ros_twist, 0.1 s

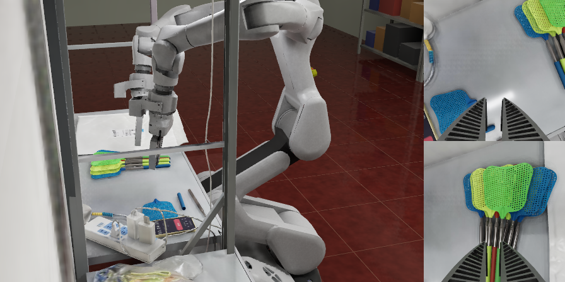R 367 -38 82, 16 31 -94, -9 -94 -32, 20. L 352 203 109, 14 -7 -99, -44 -90 0, 24. Base. Camera 584 1669 822, -25 -88 -40, -96 27 0

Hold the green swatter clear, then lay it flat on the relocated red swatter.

right_twist: {linear: {x: -0.065, y: -0.032, z: -0.172}, angular: {x: 0.00, y: 0.29, z: -0.20}}
right_gripper: {position: 0.021}
left_twist: {linear: {x: -0.055, y: -0.095, z: -0.019}, angular: {x: 0.02, y: 0.00, z: -0.08}}
left_gripper: {position: 0.026}
cmd_vel: {linear: {x: 0.000, y: 0.000}, angular: {z: 0.00}}
